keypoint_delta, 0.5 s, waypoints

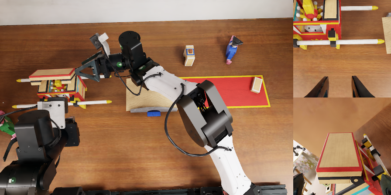R -209 600 340, -99 9 -12, -3 68 73, 85. L -229 595 160, -3 75 67, 100 0 5, 27. Camera 793, 0 93 36, 100 0 0

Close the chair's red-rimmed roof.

R475502494501501492498502502 L500500500505500500496500500
